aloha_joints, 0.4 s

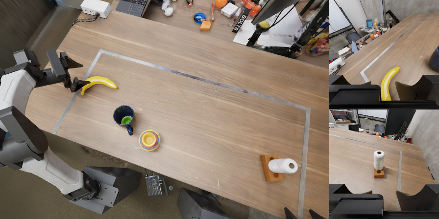R joints -79 86 54 -59 -61 -97, 173 -463 99, 86 18 -49, 26 -96 10, 74. L joints 41 116 89 -45 62 85, 414 446 106, 70 -56 -45, -69 -67 -25, 74. Camera 160 2 770, 30 10 -95, 32 -95 0
[0.724, 2.022, 1.559, -0.778, 1.079, 1.482, 1.00, -1.373, 1.493, 0.945, -1.034, -1.063, -1.699, 1.00]

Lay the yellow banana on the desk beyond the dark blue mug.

[0.729, 1.988, 1.523, -0.776, 1.090, 1.476, 1.00, -1.373, 1.493, 0.945, -1.034, -1.063, -1.699, 1.00]
